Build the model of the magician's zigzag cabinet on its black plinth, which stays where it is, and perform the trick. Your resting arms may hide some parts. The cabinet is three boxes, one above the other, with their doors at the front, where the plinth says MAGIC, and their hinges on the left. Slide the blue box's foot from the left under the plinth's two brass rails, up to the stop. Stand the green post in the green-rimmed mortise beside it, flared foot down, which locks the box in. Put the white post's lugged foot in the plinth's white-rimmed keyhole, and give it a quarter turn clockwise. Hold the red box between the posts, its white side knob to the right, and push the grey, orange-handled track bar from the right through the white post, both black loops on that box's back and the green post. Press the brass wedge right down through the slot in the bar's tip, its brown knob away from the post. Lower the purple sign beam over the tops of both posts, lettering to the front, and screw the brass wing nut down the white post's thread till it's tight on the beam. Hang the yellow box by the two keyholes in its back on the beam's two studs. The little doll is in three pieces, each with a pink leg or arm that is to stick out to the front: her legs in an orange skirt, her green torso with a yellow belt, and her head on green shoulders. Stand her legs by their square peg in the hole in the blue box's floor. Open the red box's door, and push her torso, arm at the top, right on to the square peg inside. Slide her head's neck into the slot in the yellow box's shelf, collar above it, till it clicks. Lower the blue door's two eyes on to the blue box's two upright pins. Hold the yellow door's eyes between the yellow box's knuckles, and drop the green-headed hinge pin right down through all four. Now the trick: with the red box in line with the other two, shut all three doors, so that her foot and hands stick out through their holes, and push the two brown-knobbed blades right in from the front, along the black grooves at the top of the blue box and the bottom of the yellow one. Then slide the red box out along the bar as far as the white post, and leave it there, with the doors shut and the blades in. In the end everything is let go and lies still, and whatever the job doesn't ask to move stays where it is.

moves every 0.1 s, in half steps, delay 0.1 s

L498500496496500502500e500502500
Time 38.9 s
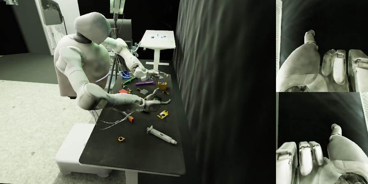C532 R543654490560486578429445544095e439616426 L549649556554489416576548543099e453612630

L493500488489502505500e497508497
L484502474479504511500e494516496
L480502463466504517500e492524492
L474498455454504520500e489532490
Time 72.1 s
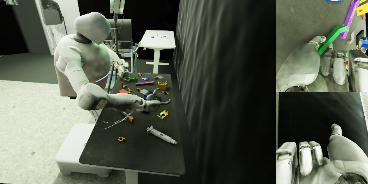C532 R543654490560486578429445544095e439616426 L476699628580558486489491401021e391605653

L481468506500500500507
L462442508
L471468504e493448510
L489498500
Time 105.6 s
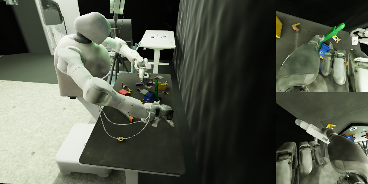C532 R548681466527590534407533486026e447610430 L531667545582537457447520417030e451610633

R500454570558530518490e485510491
R494452566556528524490e485510491
R489450566557526525490e484510489
R484450564557522530490e484510489
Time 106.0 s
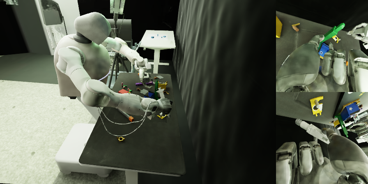C532 R547670482526572564403517520026e443612428 L531667545582537457447520417030e451610633

R479448562556518532490e484508489
R474446560554514533490e483508490
R469444559551510537490e483508490
R463444560548506536490e485506491
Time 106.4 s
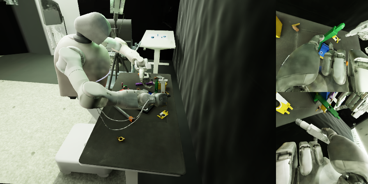C532 R542658496520546586407481532026e440614426 L531667545582537457447520417030e451610633

R458442558546500535490e485506491
R456442554543496534490e485506491
R453442551540494533490e485506491
R450442546535492530490e486504493
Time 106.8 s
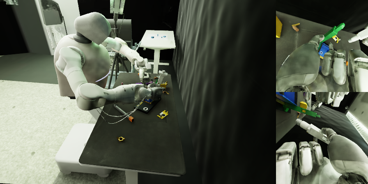C532 R533645509511518598417448519026e437615424 L531667545582537457447520417030e451610633

R452444541531490526490e488504492
R453448538527488523490e489504494
R457454532524488520490e491502495
R463460525521490517490e491502495
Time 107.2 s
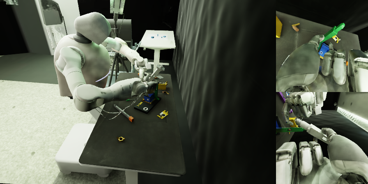C532 R522632518501496600428430498026e434616422 L531667545582537457447520417030e451610633

R469466518515492513490e492502497
R477476512510494509490e495500498
R488486507506496504490e497500499
R496494502e500500500
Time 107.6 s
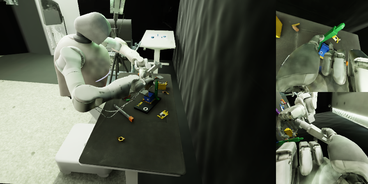C532 R516626521497486599435425487026e433616422 L531667545582537457447520417030e451610633

hold
hold
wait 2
R499500503501500502490e501502502
R492500508507498506490e501504502
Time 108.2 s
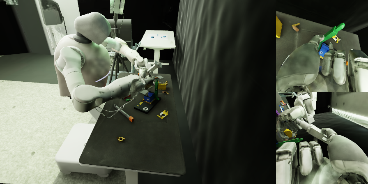C532 R516625521496486599435425487026e433616422 L531667545582537457447520417030e451610633

R487500515516494511490e501510506
R481498521522492515490e502516510
R476496526526492519490e500518511
R473492529533490525490e499522513
